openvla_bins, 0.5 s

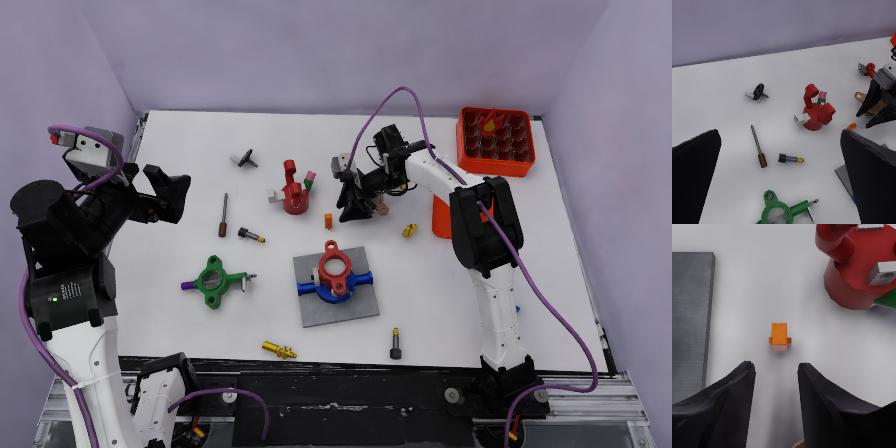R 12 -31 1063, -85 40 35, -18 -83 52, 30. L -275 -78 702, 29 -75 59, 96 20 -21, 87. Camera 965, 0 -51 -86

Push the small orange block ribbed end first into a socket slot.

118 130 138 135 126 134 91 128 128 128 128 128 128 255
